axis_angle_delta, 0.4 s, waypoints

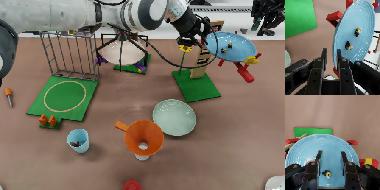R 470 -440 382, 0 0 -100, -97 -25 1, 30. L 470 -254 324, 6 -70 -71, 6 -71 70, 17. Camera -134 6 728, 65 -4 -76, -2 -100 3

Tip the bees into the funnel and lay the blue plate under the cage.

right position: 0.0 0.0 0.0; rotation: -0.59 -0.61 -0.53 0.1; gripper: 3.0
left position: 0.2 -2.1 -2.0; rotation: -0.99 0.02 0.10 0.2; gripper: 1.6
